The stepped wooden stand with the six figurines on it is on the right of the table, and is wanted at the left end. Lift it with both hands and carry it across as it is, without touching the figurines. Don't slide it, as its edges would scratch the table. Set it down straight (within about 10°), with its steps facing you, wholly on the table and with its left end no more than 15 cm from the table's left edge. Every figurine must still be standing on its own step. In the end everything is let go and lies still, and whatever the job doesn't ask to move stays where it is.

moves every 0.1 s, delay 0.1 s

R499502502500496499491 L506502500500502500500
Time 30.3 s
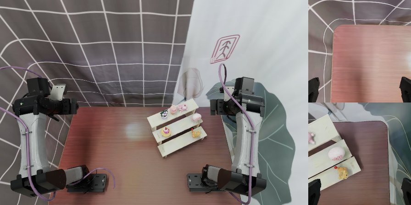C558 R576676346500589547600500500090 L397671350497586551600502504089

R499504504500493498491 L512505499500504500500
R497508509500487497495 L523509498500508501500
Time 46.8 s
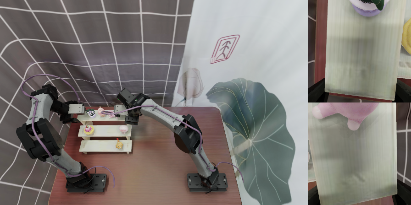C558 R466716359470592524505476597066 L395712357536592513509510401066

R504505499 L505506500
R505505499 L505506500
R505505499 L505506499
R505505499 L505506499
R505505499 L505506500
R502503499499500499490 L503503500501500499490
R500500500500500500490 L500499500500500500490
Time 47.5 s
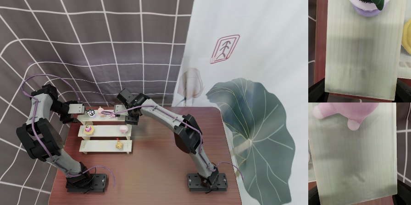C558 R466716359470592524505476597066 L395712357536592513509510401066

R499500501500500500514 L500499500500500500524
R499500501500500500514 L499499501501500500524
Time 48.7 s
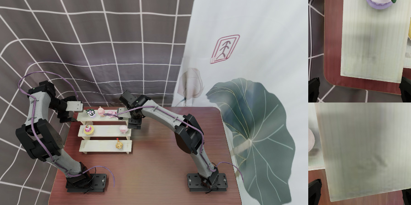C558 R472719356475595520504481598089 L392707360530594516508515401089

R516460507506500506500 L497481488496500504500
R507470505505500505500 L501490487496500501500
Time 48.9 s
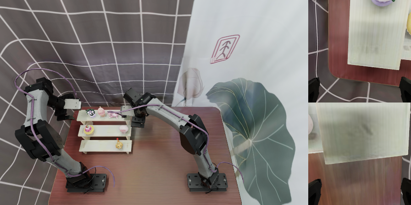C558 R476714357474594521505480598089 L390703360527595517508516402089

R500481504504499504500 L503497487495500500500
R498486503503499503500 L504498489496500499500
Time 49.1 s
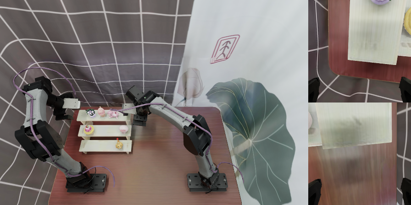C558 R478712357473594522505479598089 L390702360525595516508515401089

R498486504503499503500 L504498490
R498486505504500503500 L503497491
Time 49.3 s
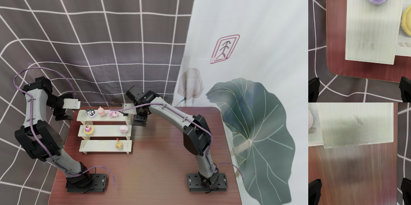C558 R478712357473594521505479598089 L390702359525596515508514401089

R498485505504500503500 L503497492
R497485505504500504500 L504497492
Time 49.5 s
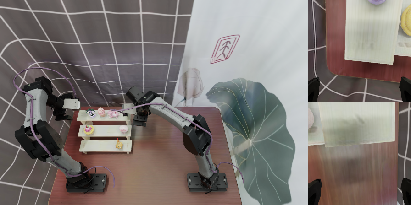C558 R478712357473594521505480598089 L390702359525596515508513401089

R497485505504500504500 L504497493
R497485506504500504500 L504497493
R497485506504500504500 L503497493
R497485505504500504500 L503497493
R497485505504500503500 L503497493
R498485506504500503500 L504497493
R498485506504500504500 L504497493
R497485506504500504500 L503497494
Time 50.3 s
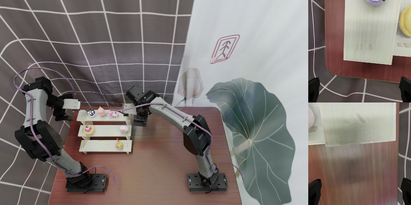C558 R478712357473594521505480598089 L390702359526596514508513401089

R497485506504500504500 L503498495
R497485506504500504500 L503497495
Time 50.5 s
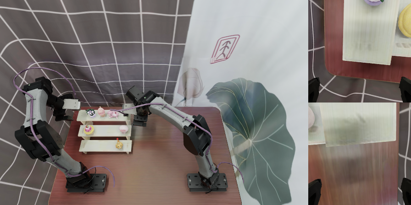C558 R478712357473594521505480598089 L390702358526596514508512401089

R497485506504500504500 L503497495
R497485506504500504500 L502497495
R496485505504500504500 L502497495
R496486505504500503500 L503497495
R496487504504500503500 L503497495
R497488504504500503500 L503497495
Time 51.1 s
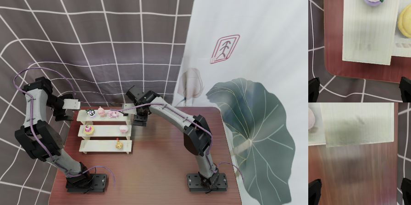C558 R478711357473594521505479598089 L390702358526596514508512401089

R497488505504500503500 L503498495
R498489505503500503500 L502498495
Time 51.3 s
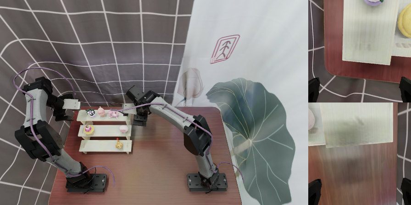C558 R478711357472594522505479598089 L390702358526596514508512401089

R498490504503500502500 L502498496
R498491503502500502500 L502498496
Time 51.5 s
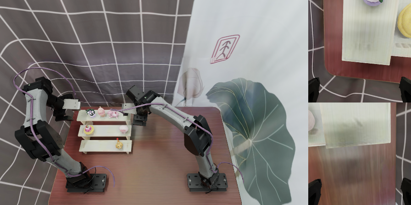C558 R478710357472593522504478598089 L390702358526596513508512401089

R498491503502500502500 L502497496
R498492503502501502500 L502498496
R498491503502500502500 L502497496
R498491503502500502500 L502497496
R498491503502501502500 L502497497
R498491503502501502500 L502498497
R498491503502501502500 L502497497
R498491503502500502500 L502497497
R498491503503500502500 L502498497
R498492503502500502500 L502498497
R498492503502501502500 L502498497
R498492503 L502497497
R498492503 L502498497
R498492503 L502498497
R498492503 L502498497
R498492503 L502498497
R498492503 L502498497
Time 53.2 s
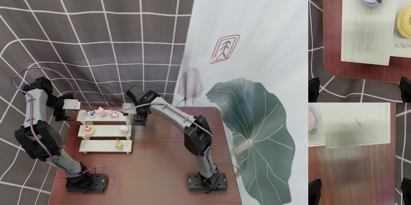C558 R477710357471593522504478597089 L390702358526596513508512401089

R499493503 L502498497
R499496502 L502498497
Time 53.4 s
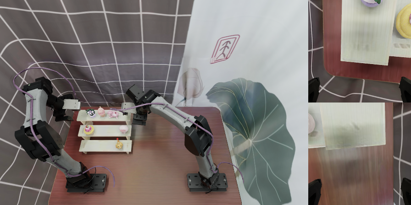C558 R477709357470593523505477597089 L390702358526596513508512401089

done
